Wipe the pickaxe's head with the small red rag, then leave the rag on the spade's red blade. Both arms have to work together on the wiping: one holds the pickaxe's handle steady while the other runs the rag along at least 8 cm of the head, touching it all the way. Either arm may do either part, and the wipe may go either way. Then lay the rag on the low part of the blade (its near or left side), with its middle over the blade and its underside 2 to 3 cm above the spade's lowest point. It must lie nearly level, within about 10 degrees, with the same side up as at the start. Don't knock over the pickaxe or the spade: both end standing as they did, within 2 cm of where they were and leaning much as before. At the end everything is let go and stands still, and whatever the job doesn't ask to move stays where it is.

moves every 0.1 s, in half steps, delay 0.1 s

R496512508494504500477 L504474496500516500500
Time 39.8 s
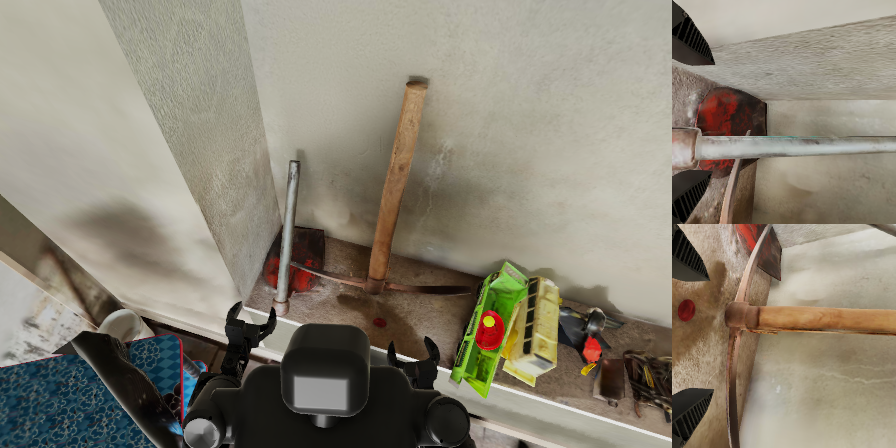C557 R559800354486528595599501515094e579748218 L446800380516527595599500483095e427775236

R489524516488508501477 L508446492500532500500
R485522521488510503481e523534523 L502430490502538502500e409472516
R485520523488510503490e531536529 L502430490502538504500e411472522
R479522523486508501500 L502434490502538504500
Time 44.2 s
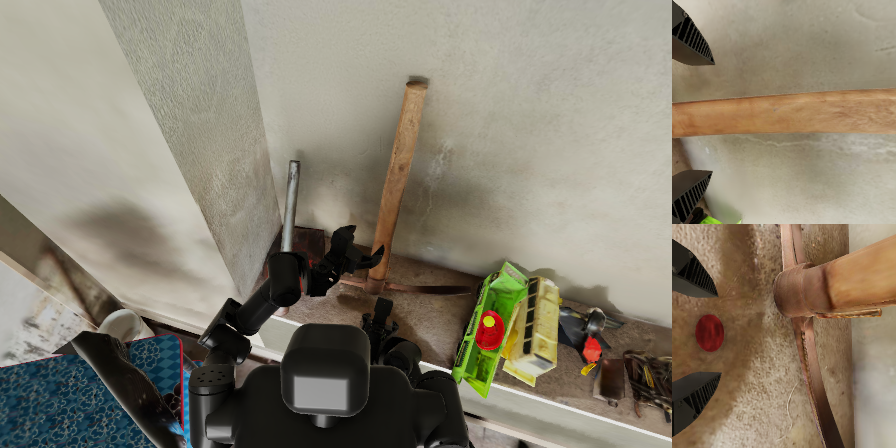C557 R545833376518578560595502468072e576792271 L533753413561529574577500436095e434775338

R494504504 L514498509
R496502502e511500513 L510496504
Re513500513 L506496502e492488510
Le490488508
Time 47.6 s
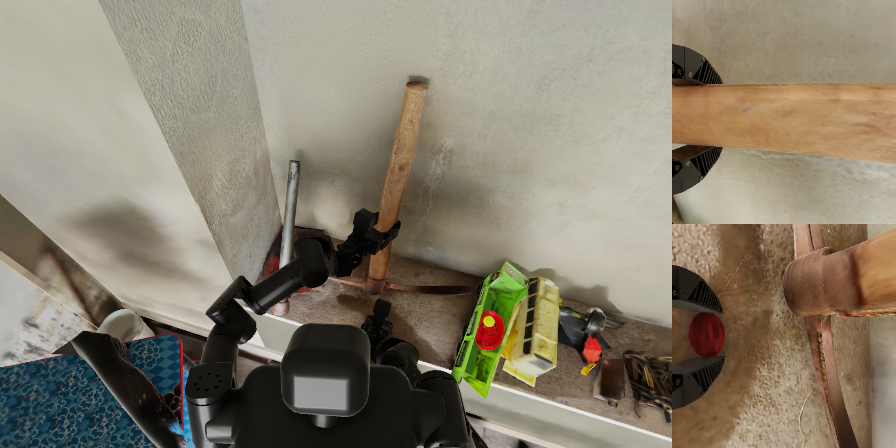C557 R545844379518579559595502468042e581791275 L548760430561529574578493438048e439763349

L500500500500500500460
R514474503500494500490
R524446505498486500490
R530442511500488498490
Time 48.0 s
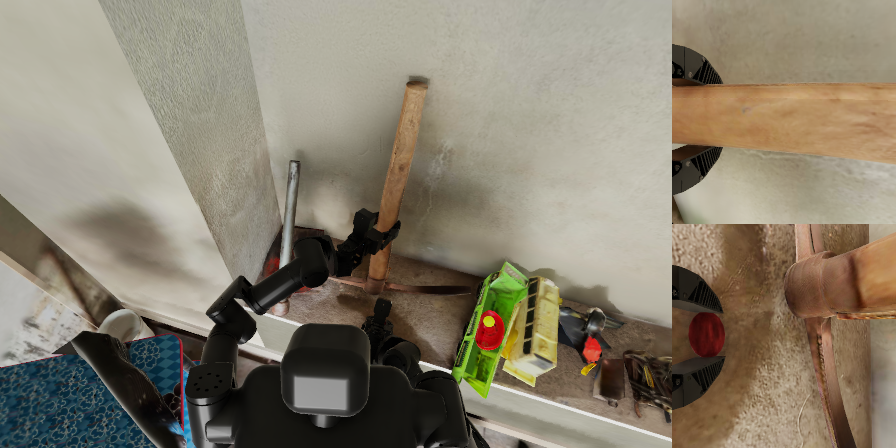C557 R546841378516580558596502472042e583790276 L548760430561529574578493438048e439762349

R545458520502492496490 Le490486508
R561474519498494496490 Le486482509
R571476521498496494490e530488511
R569474523498496494490e528488511
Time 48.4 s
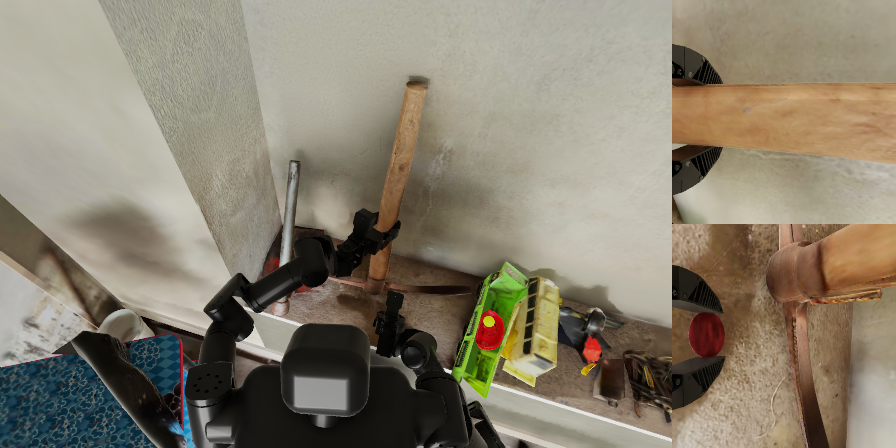C557 R555834381514580558597499478042e591787278 L548760430561529574579493439048e437761350

R569476523
R571478523498498494490
R571480521496496494490 Le490486508
R573478521498496494490 Le488482509
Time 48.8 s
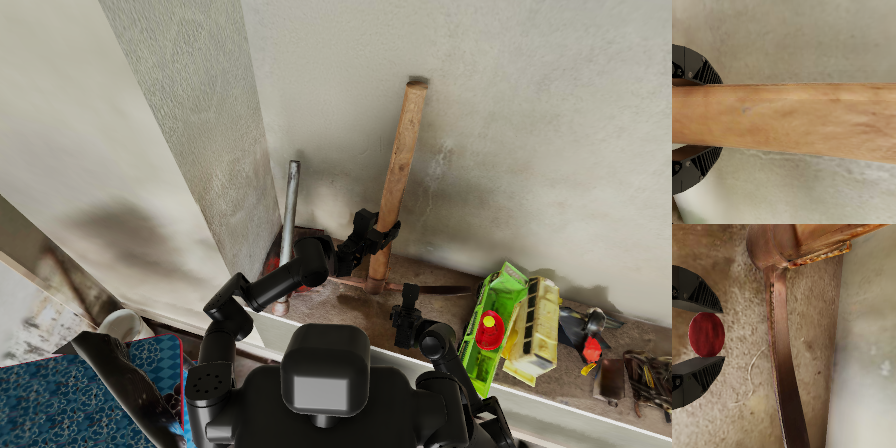C557 R568831385515581556598496481042e598784281 L548760430561529574579493438048e437760350

R573478523498498494490
R569480519496496496490
R571478521496496496490
R573478521498496494490
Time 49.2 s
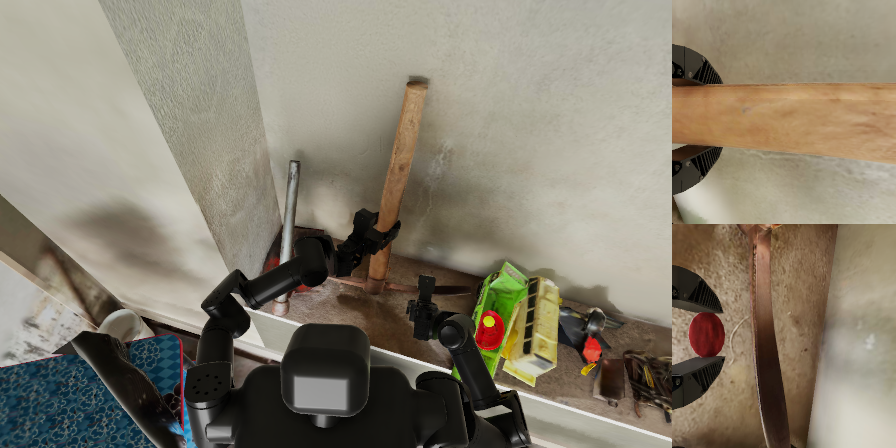C557 R581827389515582555598492484042e605779285 L548760430561529574579493438048e436758351

R569480523494496494490
R567484523490496494490 Le492486506
R561484525492498494490 Le490484508
R541498526482498495490
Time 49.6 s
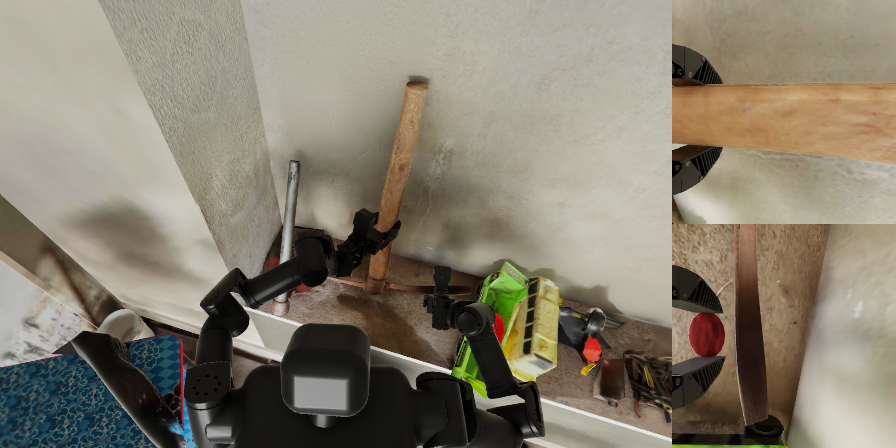C557 R595824393517584551598488487042e612773291 L548760430561529574579493438048e435757352

R523510527472498495490
R513508523480500497490
R505508518484500497490e508472552
R501514512482498497490e508468550
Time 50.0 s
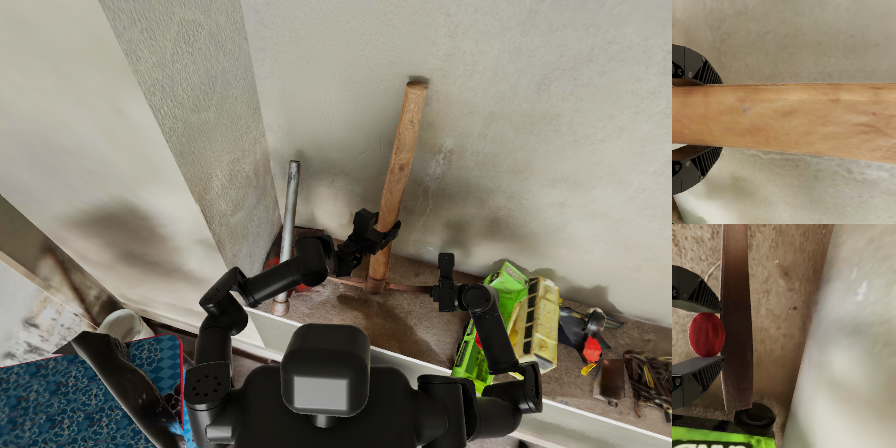C557 R599825397519590538598484490042e612769304 L548760430561529574578493438048e434756352

R505512514484498495490 Le494488506
R502510510488500497490 Le492486506
R496512506
R496514502e514482505
